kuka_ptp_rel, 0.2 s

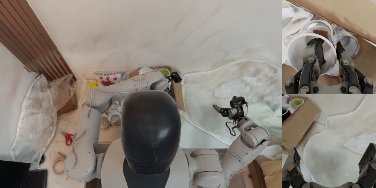R joints -95 -69 148 -119 -13 -47 73, 359 -441 284, 88 38 -27, 40 -92 0, 121. L joints -4 -91 1 -68 3 9 -65, 455 -138 184, 17 -30 -94, -86 -51 0, 20. Camera -44 7 1221, 43 1 -90, 1 -100 -1

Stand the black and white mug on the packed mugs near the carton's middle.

L: PTP_REL {A1 -0.01, A2 0.10, A3 -0.08, A4 -0.18, A5 0.04, A6 0.12, A7 -0.02}
L: GRIP(0.0)
